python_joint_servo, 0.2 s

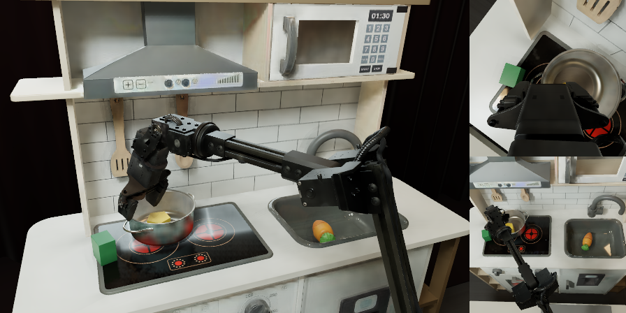R joints 29 21 -21 1 66 -3, 391 222 82, 35 22 -91, 53 -85 0, 47. Camera -182 318 407, 84 -39 -39, -41 -91 2
arm.servo_j([0.515, 0.375, -0.375, 0.010, 1.145, -0.053])
arm.gripper.move(0.047)

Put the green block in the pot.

arm.servo_j([0.511, 0.382, -0.382, 0.065, 1.134, -0.231])
